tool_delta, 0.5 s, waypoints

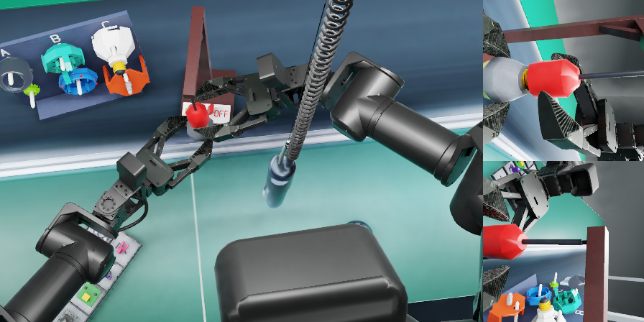R -92 991 387, -93 34 -13, -13 0 99, 58. L -82 1053 389, 65 16 74, 75 2 -66, 54. Camera 1217, 0 96 29, 100 0 0

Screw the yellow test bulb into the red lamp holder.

R502502501517500492501 L501494499462501506487
